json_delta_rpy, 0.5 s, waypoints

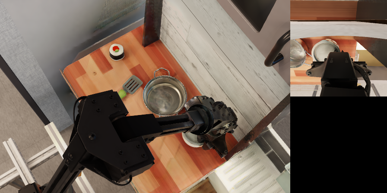R 332 -18 57, -1 0 -100, 3 -100 0, 10. Camera 115 -129 848, 19 31 -93, 85 -52 0

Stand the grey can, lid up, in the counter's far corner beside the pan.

{"arm": {"position": {"x": 0.7, "y": -0.9, "z": -18.4}, "rotation": {"roll": -0.1, "pitch": -0.1, "yaw": -3.9}, "grip": 0.00}}
